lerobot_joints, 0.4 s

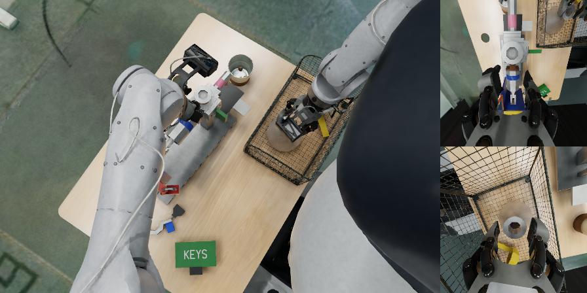R joints -9 -23 -53 -110 -46 3 6, 192 -226 106, 14 47 -87, 95 -32 -2, 61. L joints 6 -82 0 -71 19 -33 -60, 417 -82 304, -4 -33 -94, -99 11 0, 44. Camera 220 101 1107, 11 -17 -98, -84 -54 0
{"right_j1.pos": -8.9, "right_j2.pos": -23.4, "right_j3.pos": -53.3, "right_j4.pos": -109.8, "right_j5.pos": -46.4, "right_j6.pos": 2.7, "right_j7.pos": 6.1, "right_grip.pos": 50, "left_j1.pos": 6.2, "left_j2.pos": -82.1, "left_j3.pos": -0.3, "left_j4.pos": -71.0, "left_j5.pos": 19.0, "left_j6.pos": -33.0, "left_j7.pos": -60.2, "left_grip.pos": 36}

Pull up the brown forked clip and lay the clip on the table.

{"right_j1.pos": -8.8, "right_j2.pos": -23.5, "right_j3.pos": -53.2, "right_j4.pos": -109.6, "right_j5.pos": -46.3, "right_j6.pos": 2.5, "right_j7.pos": 5.8, "right_grip.pos": 51, "left_j1.pos": 6.9, "left_j2.pos": -82.6, "left_j3.pos": 0.1, "left_j4.pos": -70.1, "left_j5.pos": 20.0, "left_j6.pos": -33.2, "left_j7.pos": -59.2, "left_grip.pos": 37}
